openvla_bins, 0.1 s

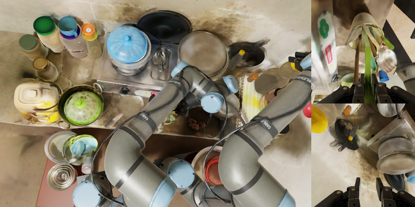R 540 -180 849, -42 -36 83, -83 53 -19, 33. L 71 21 1038, -71 32 63, 13 93 -34, 16. Camera 1203, 11 -27 -96

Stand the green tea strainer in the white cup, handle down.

128 128 128 128 128 128 94 128 128 134 122 134 140 0
